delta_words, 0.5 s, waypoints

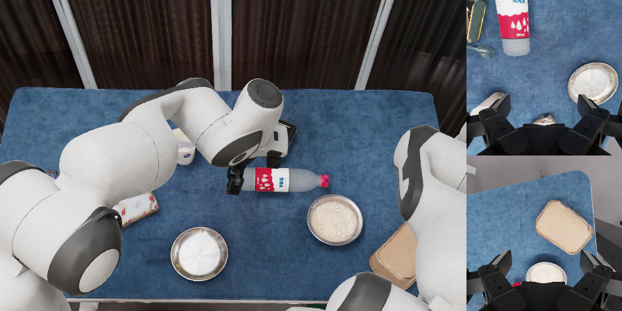R 436 1113 529, -2 100 2, -19 1 -98, 85. L -7 1173 624, -20 98 2, -3 2 -100, 85. Camera 1359, 0 87 50, 100 0 0

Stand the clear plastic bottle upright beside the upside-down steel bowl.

R right 6 down 4 away 1 tipnear 1 ccw 1 tipright 1 L right 87 down 41 away 30 tipnear 1 tipleft 4
